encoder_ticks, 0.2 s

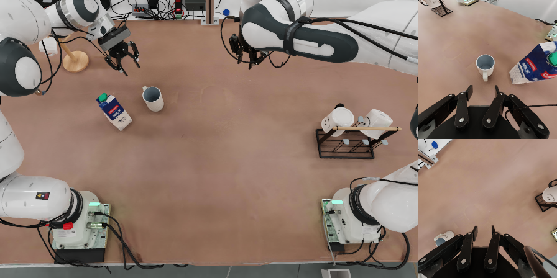R joints 35 11 6 -99 0 111 77, 461 -110 316, -1 0 -100, -56 -83 1, 40. L joints -5 33 -4 -94 -23 103 140, 560 346 151, -41 -36 -83, -66 75 0, 60. Camera -102 18 1036, 36 0 -93, -1 -100 -1
2451,2177,2122,922,2044,3311,2920,40,1993,2420,1998,980,1790,3222,3644,60

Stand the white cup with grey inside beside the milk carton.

2451,2177,2122,922,2044,3311,2920,40,1988,2424,2001,983,1791,3223,3642,60
